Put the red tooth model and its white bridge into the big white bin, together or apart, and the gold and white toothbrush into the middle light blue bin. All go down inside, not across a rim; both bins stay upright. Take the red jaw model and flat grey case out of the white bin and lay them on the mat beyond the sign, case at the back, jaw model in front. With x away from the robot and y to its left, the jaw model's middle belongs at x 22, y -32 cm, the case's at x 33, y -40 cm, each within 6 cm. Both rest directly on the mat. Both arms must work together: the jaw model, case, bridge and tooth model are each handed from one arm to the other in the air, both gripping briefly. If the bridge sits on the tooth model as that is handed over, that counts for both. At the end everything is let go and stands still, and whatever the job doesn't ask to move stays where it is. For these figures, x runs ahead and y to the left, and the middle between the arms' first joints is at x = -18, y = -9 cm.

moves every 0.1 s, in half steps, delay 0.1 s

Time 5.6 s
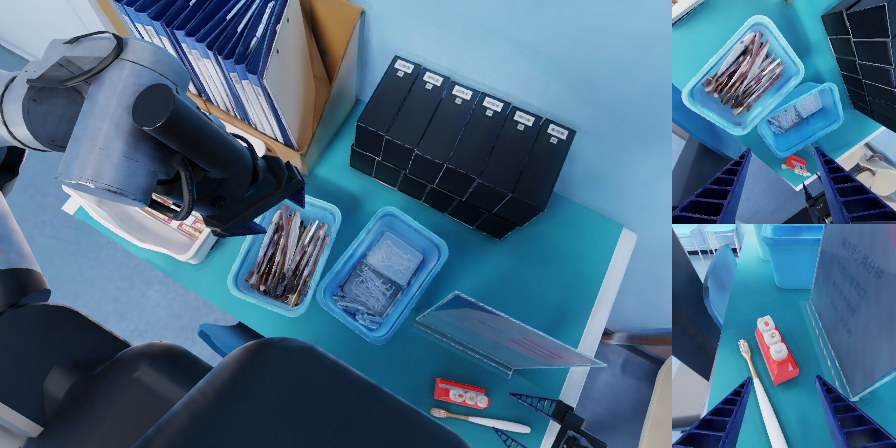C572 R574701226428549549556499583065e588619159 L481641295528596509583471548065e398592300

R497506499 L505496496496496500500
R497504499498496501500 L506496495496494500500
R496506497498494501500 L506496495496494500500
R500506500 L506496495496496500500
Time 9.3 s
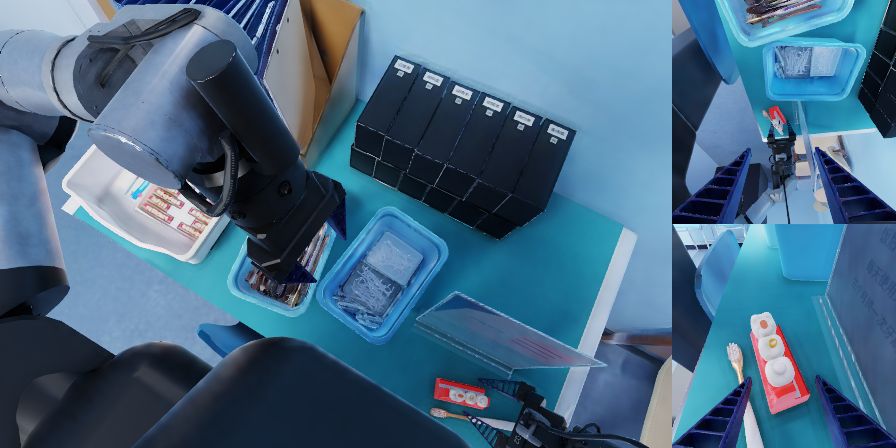C572 R564713231425550544551500586065e588625166 L497630277531594483555497583065e414587307

R496504502 L508496494496496500500
R496504502 L507496492496496500500
R495504503 L507496492496496500500
R496504502 L506498495
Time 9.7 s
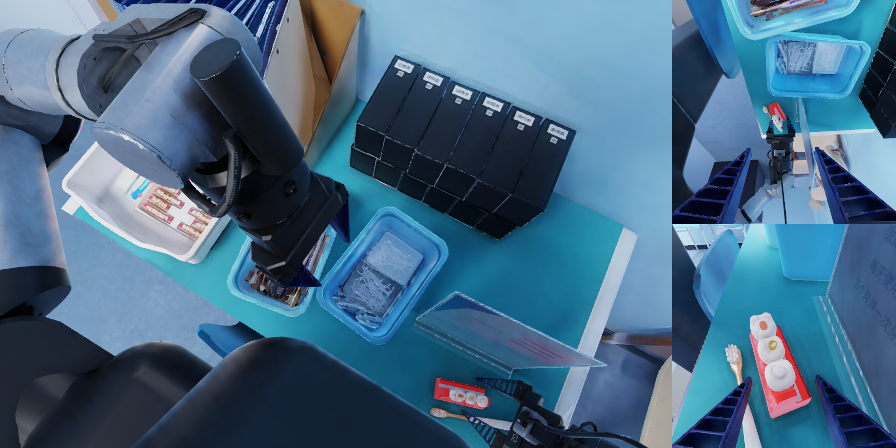C572 R563714232425550544551500586065e588626166 L498629276531593481553499585065e415587307

R496502500 L504498498
hold
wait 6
R500502500500500500495
R500502500500500500495
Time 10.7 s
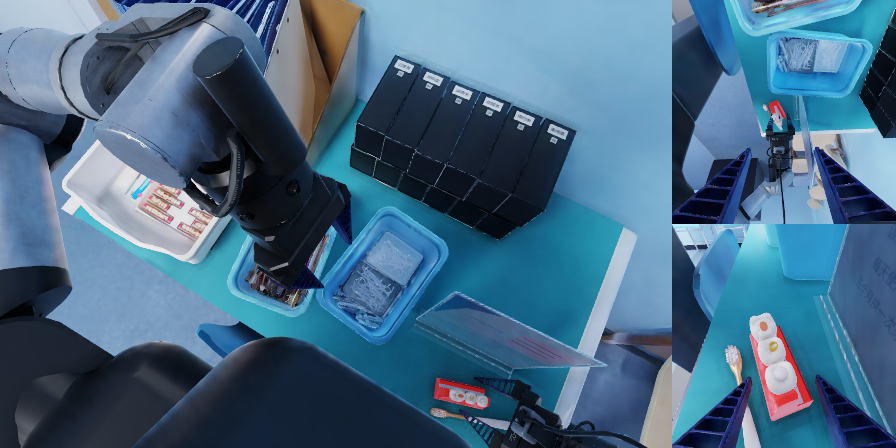C572 R563714232425550544551500586064e587626166 L499629275532593481552500585065e416587307

R502500499500500500492
R503500501500500500492
R503500501500500500492
R501498502500500500492
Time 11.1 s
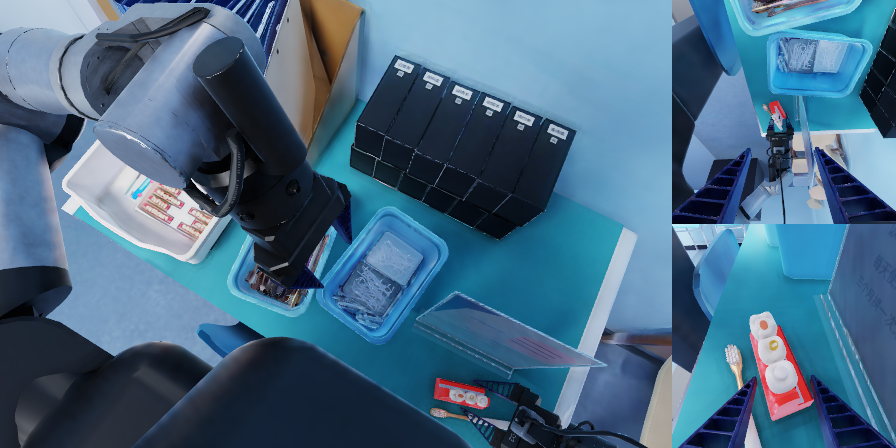C572 R563714232425550544551500586054e587626166 L499629275531593481552500585065e416587307

R500498500500498500492
R500498500502498499492
R500500500500500500492
R501500502500500500495
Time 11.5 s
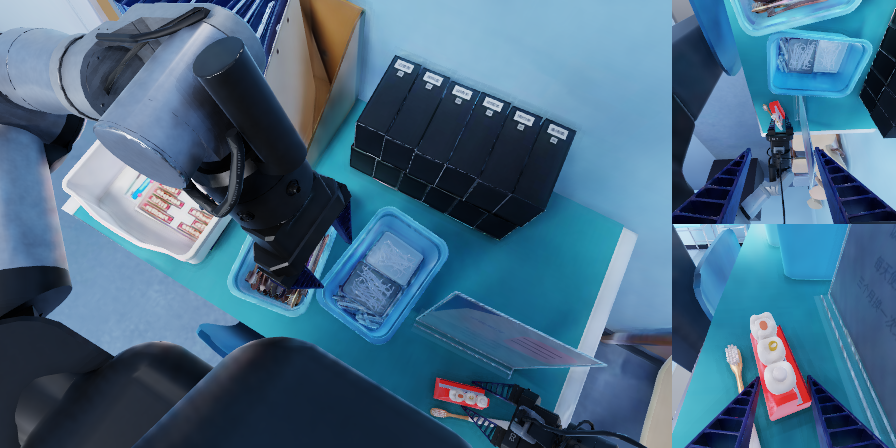C572 R563714232425550543550500587048e587626166 L499629275531593481552500585065e416587307

R501500502500500500492
R501500502500500500495
R501500502500500500495
R501500502500500500506
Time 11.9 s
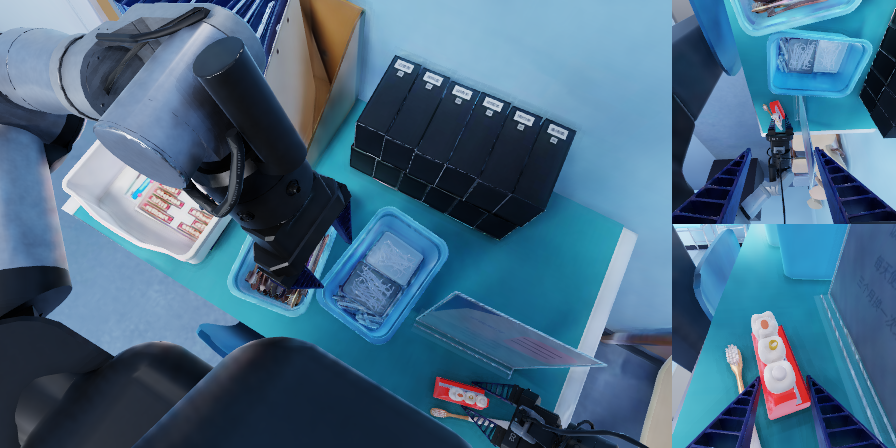C572 R563714232425550543550500586047e587627166 L499629275531593481552500585065e416587307

hold
hold
hold
R500498500502500499504
R500498500
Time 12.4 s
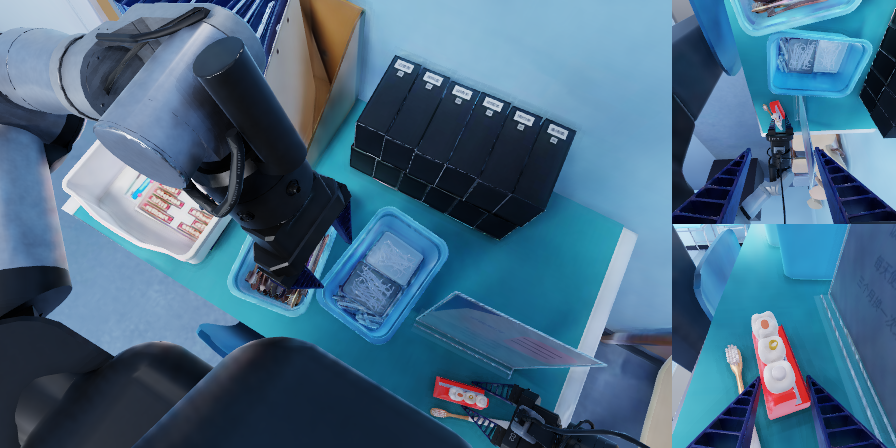C572 R563714232425550543550501587047e587627166 L499629275531593481552500585065e416587307

R500500500
R501500502
hold
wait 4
R500500500500500500514
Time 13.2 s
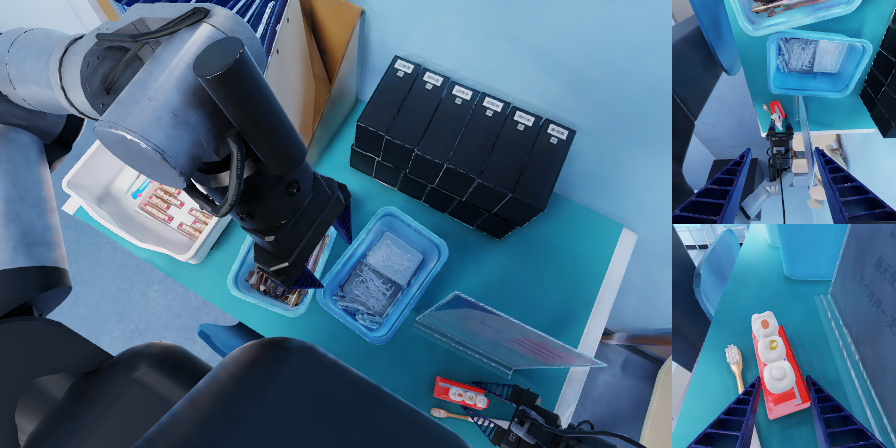C572 R563714232425550543550500587047e587627166 L499629275531593481552500585065e416587307

hold
R502498499
R502498499500500500492
R502498499500500500491
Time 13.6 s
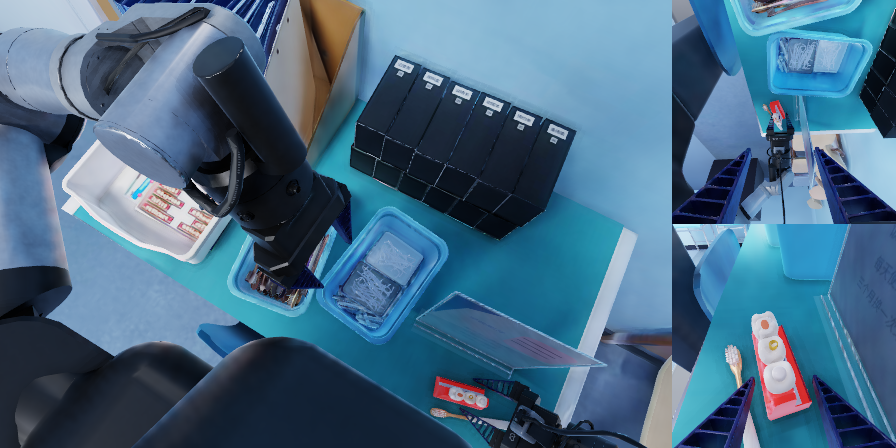C572 R563714232425550544550500587058e587627166 L499629275531593481552500585065e416587307

R502498499500500500494
hold
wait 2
R499500498500492500500
R498500496500486500500
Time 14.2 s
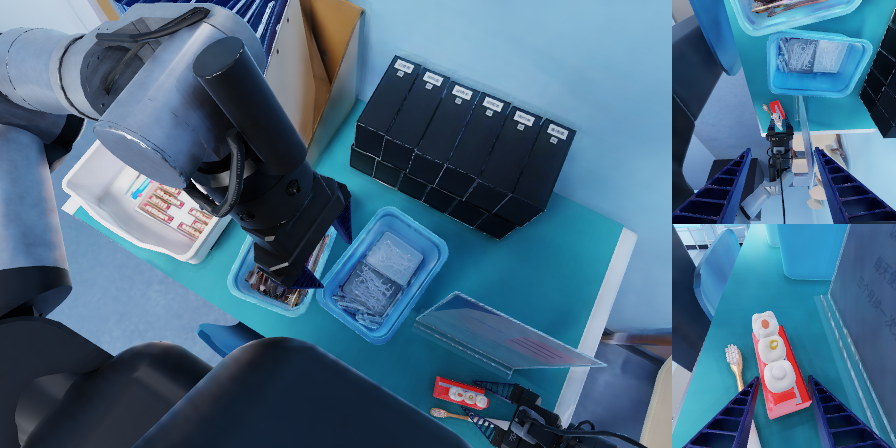C572 R563714232424550543549500587051e587627167 L499629275531593481552500585065e416587307

R496500495500476500500
R495502489500470500500
R498502496502482499500
hold
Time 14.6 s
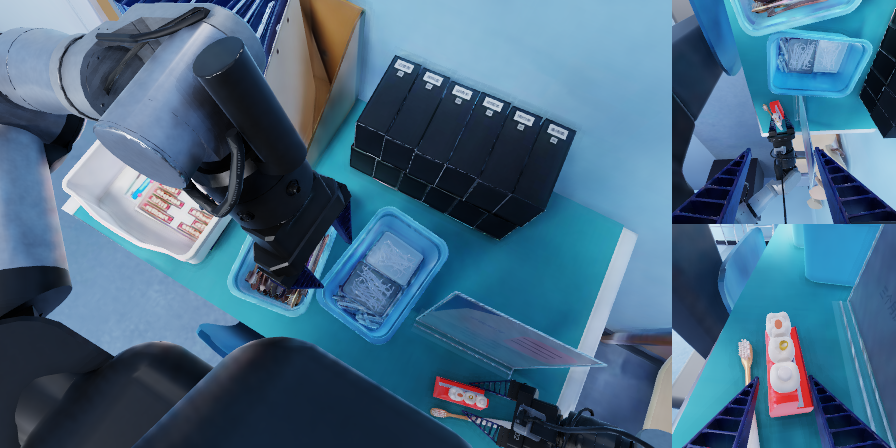C572 R562714230418549530535500594051e588628173 L499629275531593481552500585065e416587307

R498502496
hold
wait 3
R499502498499498498460
R499502498499500498460
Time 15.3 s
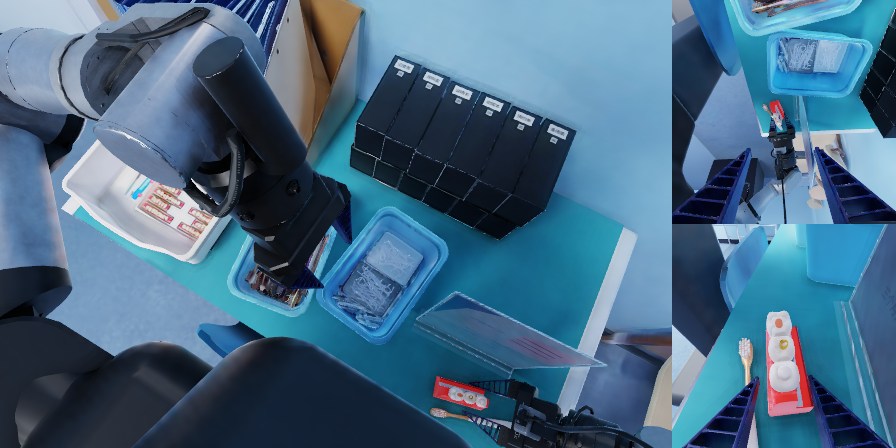C572 R562714230418550529533500594044e588629174 L499629275531593481552500585065e416587307

R500500500498500501463
R500500500498500501463
R500500500500500500463
hold
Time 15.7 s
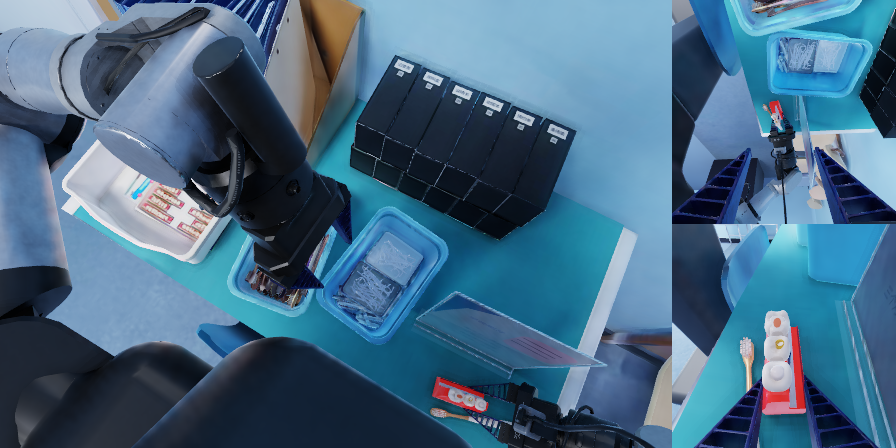C572 R562714230418550528533500594038e589628174 L499629275531593481552500585065e416587307

hold
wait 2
R496484502
R495468503
R484440512
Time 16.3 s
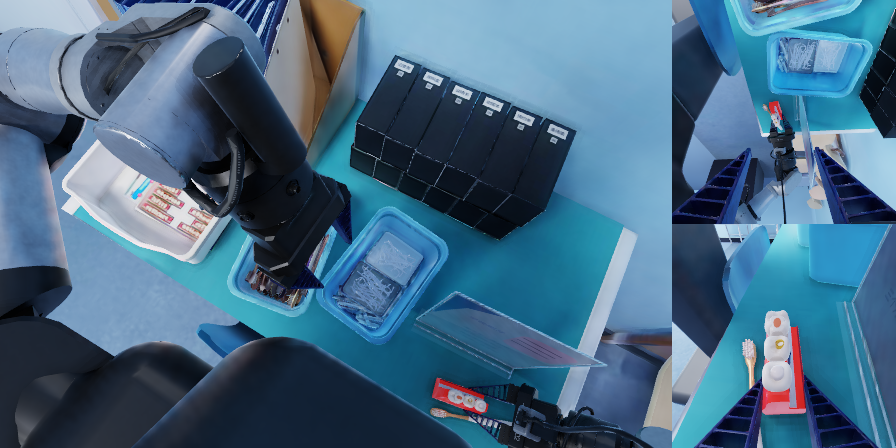C572 R562712230418550528533501594038e589626172 L499629275531593481552500585065e416587307

R470422517501502502490
R452412521503504501490
R443414524
R438412524501502502490
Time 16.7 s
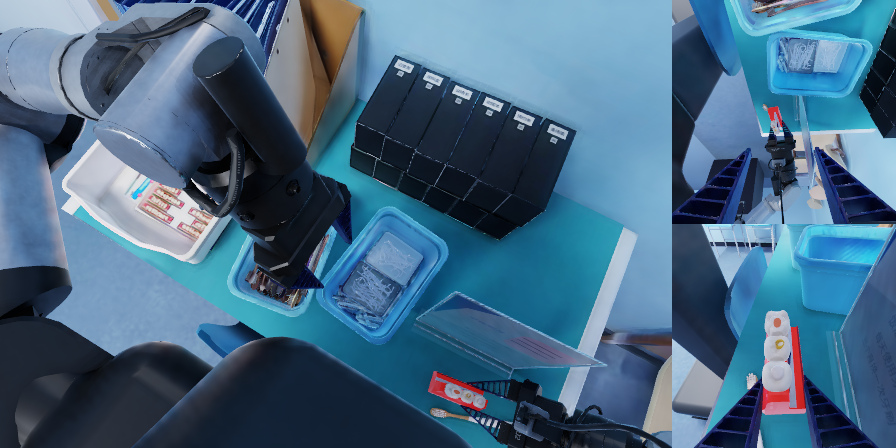C572 R555697233419551531536501593038e592614166 L499629275531593481552500585065e416587307

R439412525503504501490
R438414528503504501490
R438414532501504502490
R439418539501504502490
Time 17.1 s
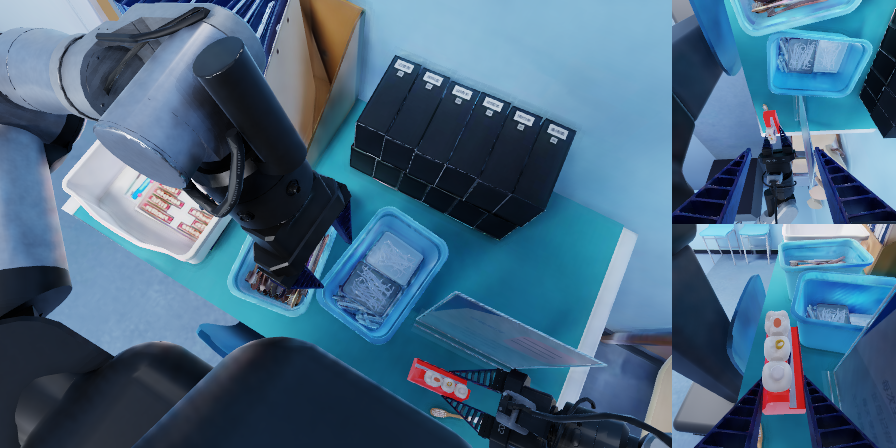C572 R543680239421550534540501592038e594601162 L499629275531593481552500585065e416587307

R437420544503504501490
R437424549504504498490
R438428550504504498490
R438430555503504501490
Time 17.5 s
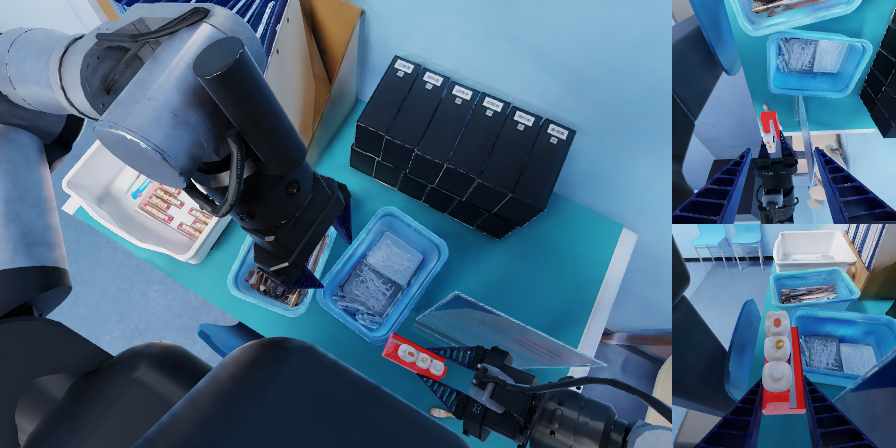C572 R531664248422550538544501590038e595593165 L499629275531593481552500585065e416587307

R437434558503506501490
R436434560504506500490
R435434558502504499490
R436434560502504499490
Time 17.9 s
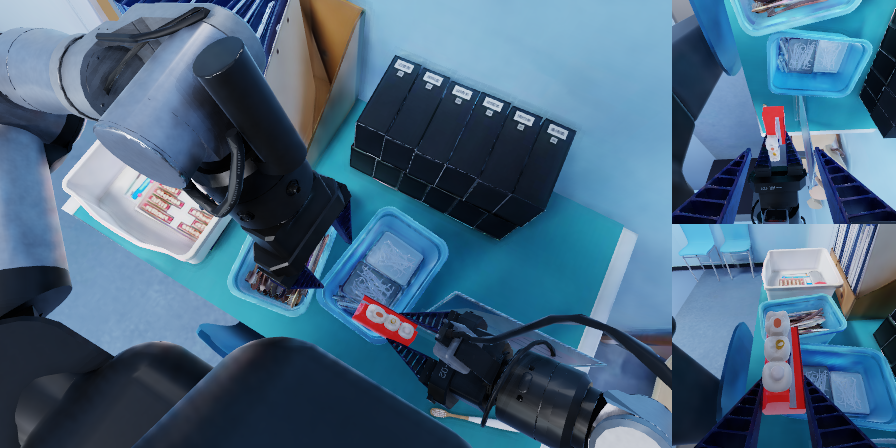C572 R519652260425550542550502587038e597593173 L499629275531593481552500585065e416587307

R437432562504504500490
R461460534
R486486509
hold
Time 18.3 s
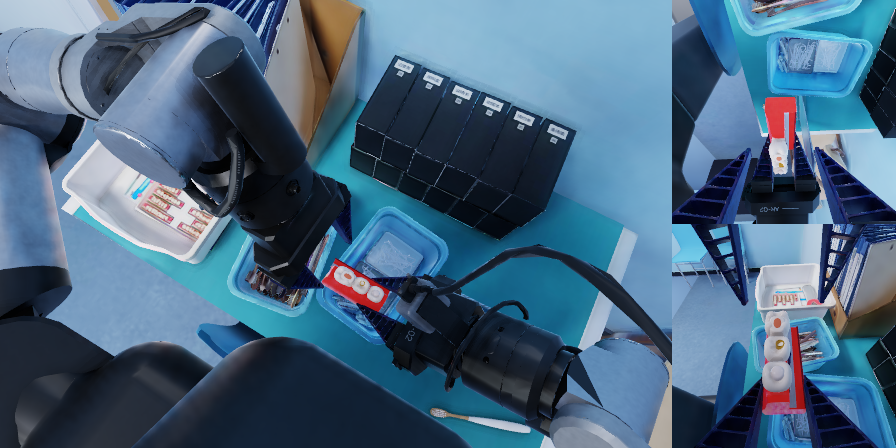C572 R509642269426550545552500586038e599594185 L499629275531593481552500585065e416587307

hold
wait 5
R495478504500502500490
R491456509
R485438514504502498490
